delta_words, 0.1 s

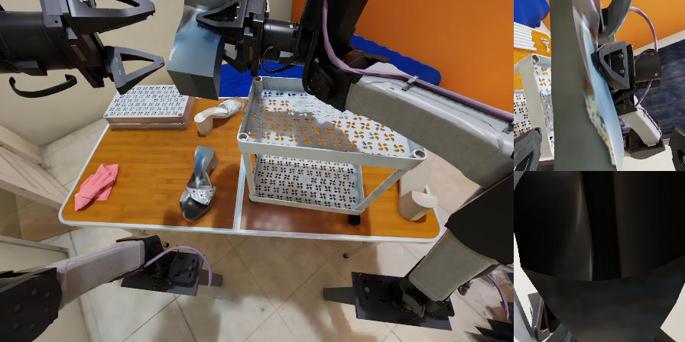R -87 163 356, -98 -14 10, -12 96 24, 31. L -152 139 290, 90 21 39, 35 -88 -33, 85. Camera 620, -5 86 51, 100 5 0

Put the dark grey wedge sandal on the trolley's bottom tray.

R left 21 down 27 away 24 tipnear 5 cw 12 tipright 9 close 31 L left 25 down 3 near 20 tipaway 8 ccw 5 tipleft 6 open 1
